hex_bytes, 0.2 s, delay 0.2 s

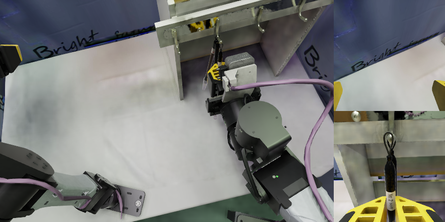R 64 437 247, -22 13 97, 97 0 22, 8. L -441 421 326, 22 56 80, 97 -3 -25, 94. Camera 713, -10 94 34, 99 10 0

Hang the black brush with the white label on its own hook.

7F88B87548078557F4FFF800800800800800800000
